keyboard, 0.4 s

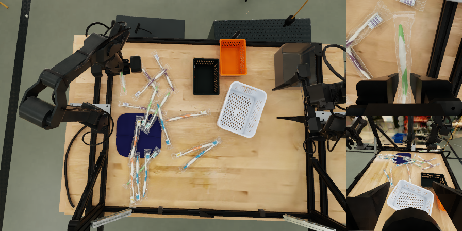R 313 585 95, -84 53 -10, -11 2 99, 80. L -212 808 257, 0 100 -1, -99 0 -11, 18. Camera 873, 0 100 10, 100 0 0

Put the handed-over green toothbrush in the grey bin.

L> d2 r6 s1 x18
